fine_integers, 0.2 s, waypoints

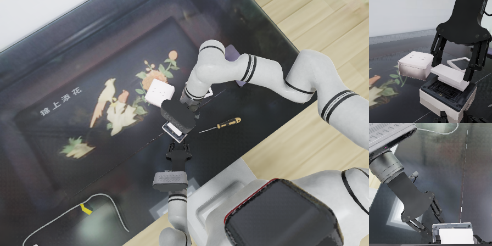R 332 -9 89, -8 36 -93, 98 20 0, 57. L 287 21 22, 71 -50 -49, -58 -82 0, 32. Camera 209 52 841, 15 -11 -98, -58 -81 0
33234,-854,8917,-17844,-21917,-3405,5690,28670,2110,2174,23603,-7546,13777,3179

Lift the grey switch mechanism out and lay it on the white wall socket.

33632,-679,6948,-17340,-22263,-3320,1586,28654,2167,2108,23618,-7469,13739,3076
